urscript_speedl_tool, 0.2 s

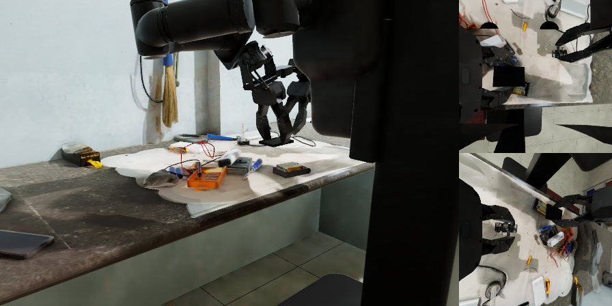R 201 260 1305, -34 84 -43, -78 0 62, 42. L 137 253 1118, 19 97 17, 67 0 -74, 60. Camera 351, 0 25 97, 100 0 0

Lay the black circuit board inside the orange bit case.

speedl(in_tool([0.000, 0.000, 0.000, 0.00, 0.00, 0.00]), a=5) # right
rq_move(172) # right
speedl(in_tool([0.027, 0.080, 0.062, -0.11, 0.00, 0.34]), a=5) # left
rq_move(129) # left
